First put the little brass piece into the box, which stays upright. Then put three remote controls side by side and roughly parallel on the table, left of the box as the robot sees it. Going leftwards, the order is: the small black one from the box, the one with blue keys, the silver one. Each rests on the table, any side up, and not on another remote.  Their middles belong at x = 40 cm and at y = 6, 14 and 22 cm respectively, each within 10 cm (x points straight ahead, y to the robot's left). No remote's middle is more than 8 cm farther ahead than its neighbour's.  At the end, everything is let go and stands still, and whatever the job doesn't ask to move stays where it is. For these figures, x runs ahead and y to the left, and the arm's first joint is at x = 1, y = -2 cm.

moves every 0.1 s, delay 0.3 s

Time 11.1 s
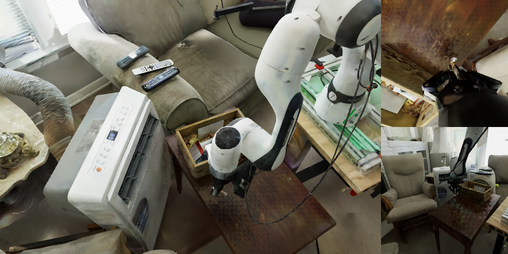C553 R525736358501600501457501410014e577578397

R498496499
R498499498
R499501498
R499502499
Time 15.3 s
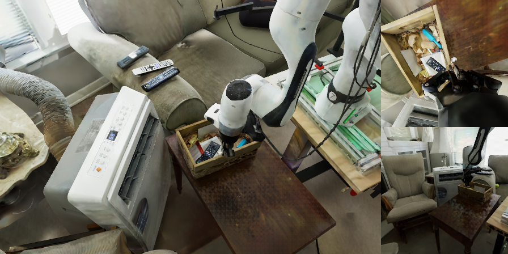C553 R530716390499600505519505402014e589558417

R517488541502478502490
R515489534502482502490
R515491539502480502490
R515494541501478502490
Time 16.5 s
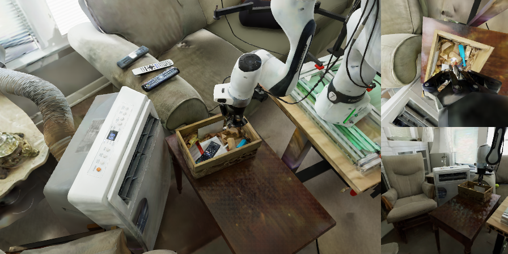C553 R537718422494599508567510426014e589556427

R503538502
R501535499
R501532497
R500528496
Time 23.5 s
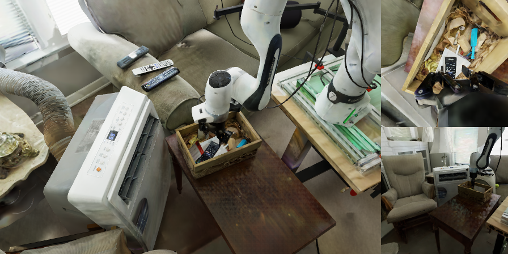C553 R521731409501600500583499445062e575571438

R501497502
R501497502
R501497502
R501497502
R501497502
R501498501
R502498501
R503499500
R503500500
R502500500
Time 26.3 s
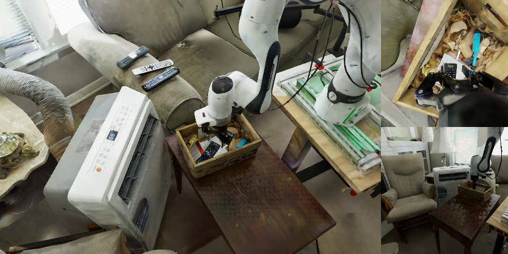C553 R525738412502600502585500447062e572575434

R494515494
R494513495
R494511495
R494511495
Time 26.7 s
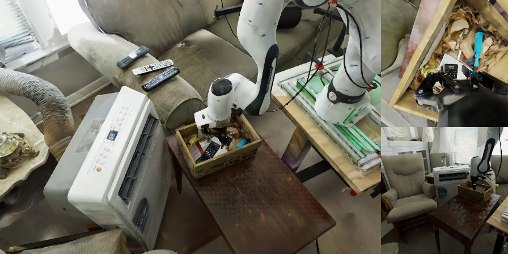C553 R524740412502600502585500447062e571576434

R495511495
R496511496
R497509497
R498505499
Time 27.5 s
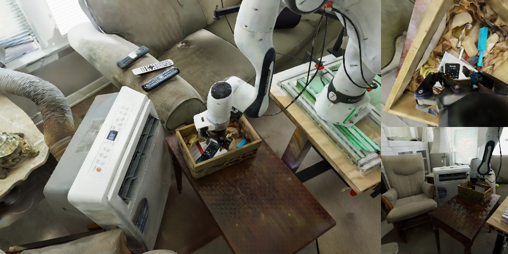C553 R523744410500600500584500446062e568580434

R501497501
R501497501
R501497501
R501497501
R502497501
R502497500
R502497500
R502497499
R502497499
R502498499
R502499500
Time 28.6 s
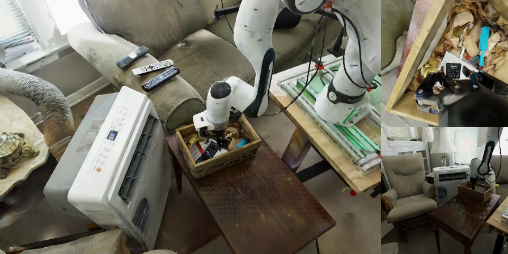C553 R522744411500600500584500446062e568580434

hold
hold
hold
hold
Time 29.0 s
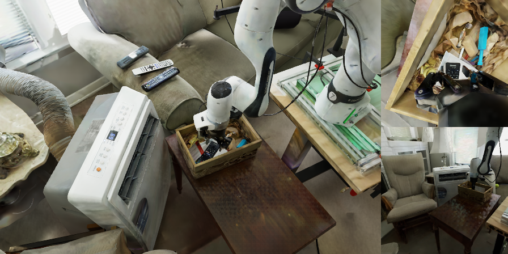C553 R523743410500600500584500446062e569580434

hold
R500500500500500500460
R500500500500500500460
R500500500500500500460
R500500500500500500460
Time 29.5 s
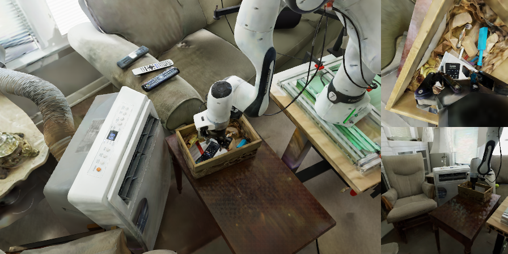C553 R523743410500600500584500446058e569580434

R500500500500500500460
R500500500500500500460
R500500500500500500460
hold
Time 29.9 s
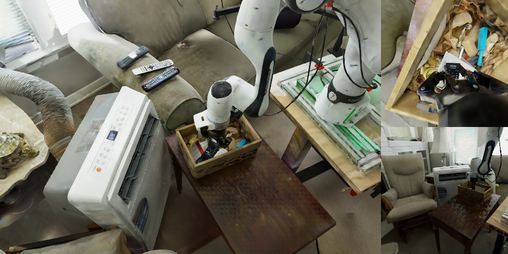C553 R523743410500600500584500446044e569579434

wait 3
R501493501
R502485502
R510480506
R517476510
R523475513
R526476514
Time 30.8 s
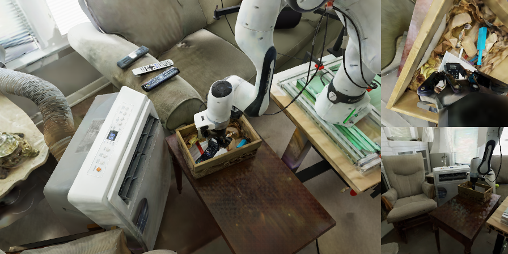C553 R523741411500600500584500446044e570578435

R521469511
R515462508
R507453505
R504447504
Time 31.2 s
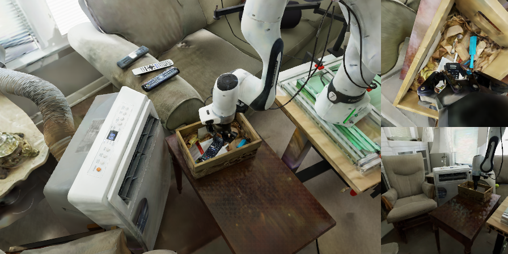C553 R530736414501600501584499445044e575571437

R502444504
R503444504
R503459504
R504474504
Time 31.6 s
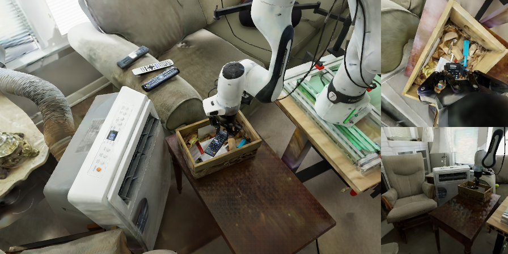C553 R531723414500600499584500446044e583562439

R504488502
R502496500
R500498499
R498498499
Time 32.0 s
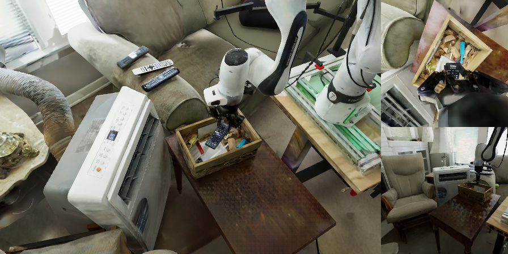C553 R532713415499600501584501446044e591555440

R497497500
R497498500
R497498501
R497498500
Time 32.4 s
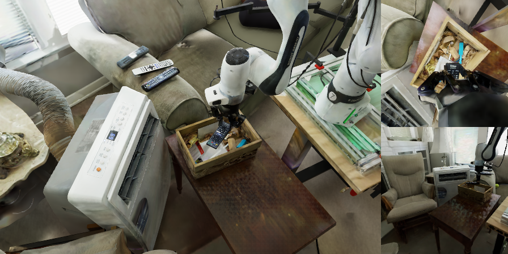C553 R532713415500600500584500446044e592555440

R498499500
hold
hold
hold
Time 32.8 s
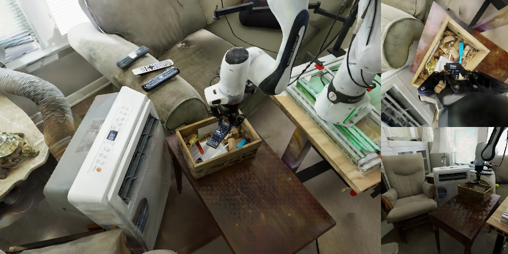C553 R532713415500600500584500446044e592555440

hold
R510501489500502500490
R521501479500505500490
R528500472500507500490
R534499466500511501490
R536497464499514502490
R537496464499516503490
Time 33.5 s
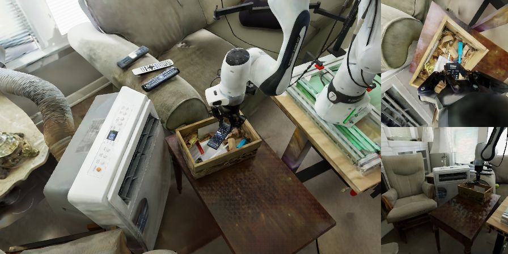C553 R535714412501600500583499445044e592554438

R528496476499513503490
R528497477500513503490
R528498475500514503490
R533500470499516503490
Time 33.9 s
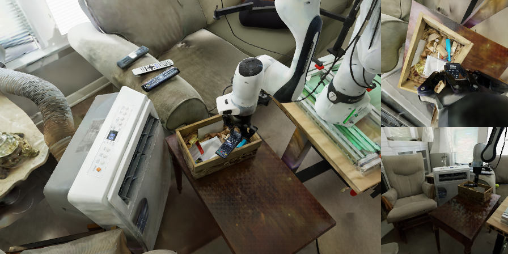C553 R545714401502600500576498436044e594553432

R535505465499516503490
R536510465499517503490
R534513467499517503490
R531522469498517502490
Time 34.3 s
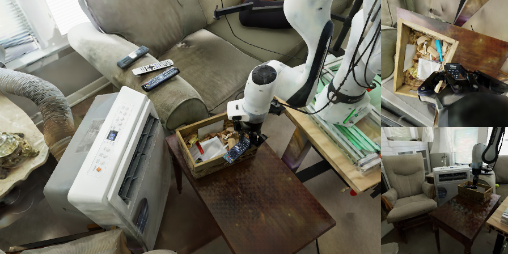C553 R553714393501600500567499426044e596552425

R528531470498517501490
R524534475498515500490
R520543480498512500490
R515549483499509500490
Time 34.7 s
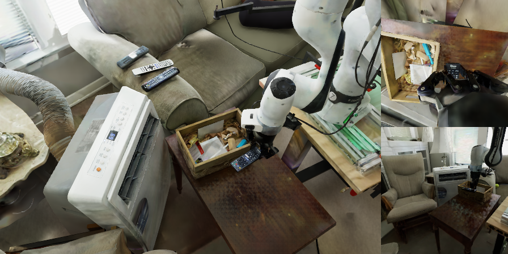C553 R562718384498600500554501416044e596553415

R509543488499506500490
R507546491500503499490
R505547493
R502538496
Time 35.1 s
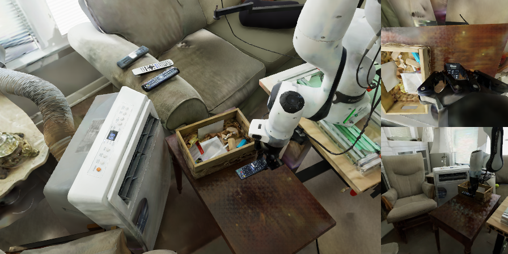C553 R567727378498600500546501411044e593560401

R502538498
R502536498
R501532499
R502530500
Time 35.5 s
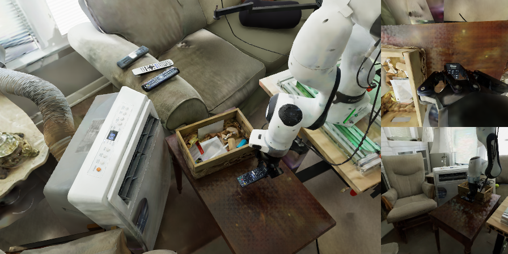C553 R569736376499600500546500411044e589569391

R501527501
R501524502
R501521502
R501516502
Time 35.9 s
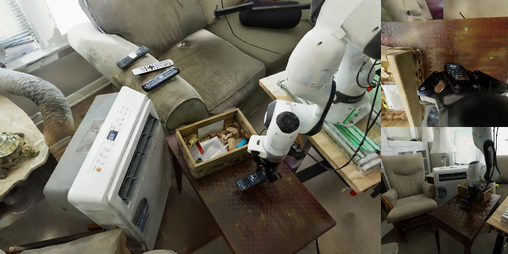C553 R569743376499600500546500411044e587576386

R502515502
R502515502
R502516502
R502516503
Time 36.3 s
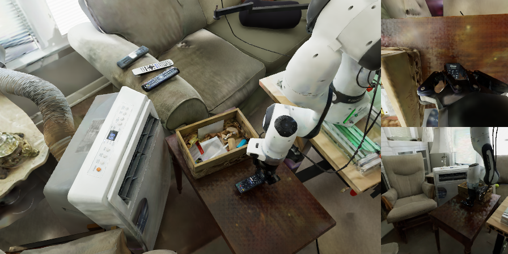C553 R568747376499600500546500411044e586580383

R502514503
R502511503
R502509503
R502507503
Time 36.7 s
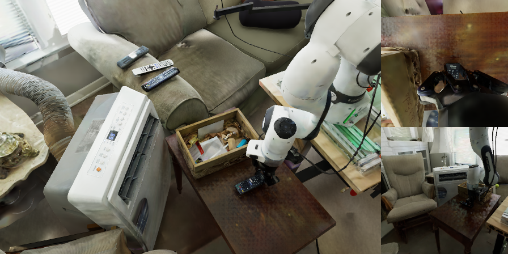C553 R568749375499600500546500411044e586582382

R502507503499502501521
R503506503499502501521
R503506503500502501521
R504505503500501500514
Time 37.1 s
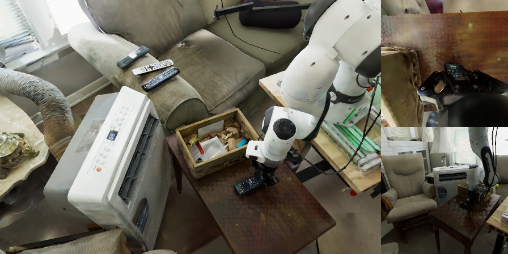C553 R568749375499600500546500411044e586583381

R503503502500501500505
hold
hold
hold
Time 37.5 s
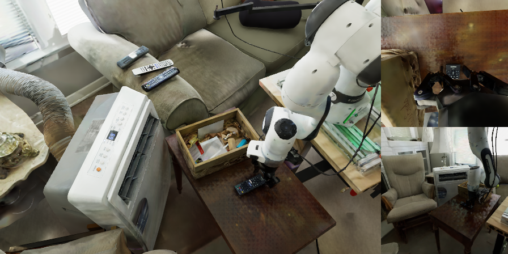C553 R569751376498600499544500410065e586585379

hold
hold
hold
hold
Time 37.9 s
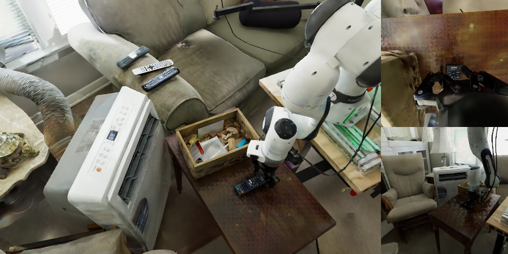C553 R569751376498600499544500410065e587584379

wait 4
R499478500
R498457501
R493437508
R490422518
R486414526501497498500
R490432526501496499500
R487432530501494500500
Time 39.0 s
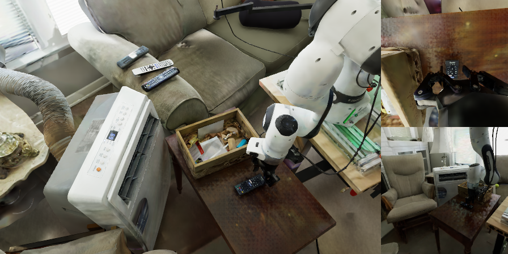C553 R566742375497600498542500409065e588575387

R488433532502493500500
R488429532502492499500
R482424537503492500500
R480422543503491500500e592452525
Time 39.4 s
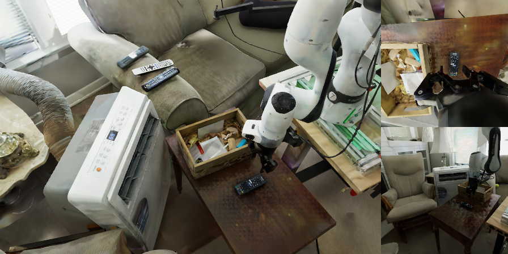C553 R561723380498600497543498410065e593558410

R489442538504492500500
R490455538504492501500e564476496
R488464536504492500500
R483469538503492500500
